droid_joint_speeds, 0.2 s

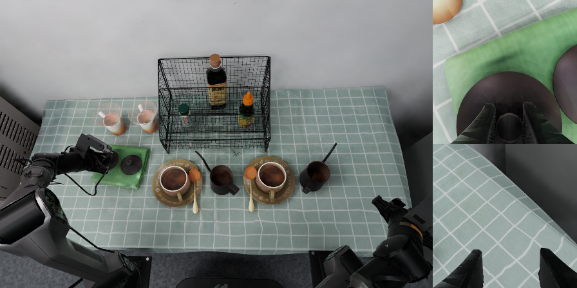R joints -60 28 -25 13 43 -16, 129 -430 203, 51 -54 -66, -73 -68 0, 36. L joints 35 105 -55 -51 43 104, 350 401 71, 46 -27 -85, -52 -85 -1, 16. Camera 0 -2 873, 43 3 -90, -2 -100 -5

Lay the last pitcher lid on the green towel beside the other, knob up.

[0.00, 0.00, 0.00, 0.00, 0.00, 0.00, 0.64, 0.01, 0.06, 0.02, -0.07, -0.04, 0.10, 1.00]
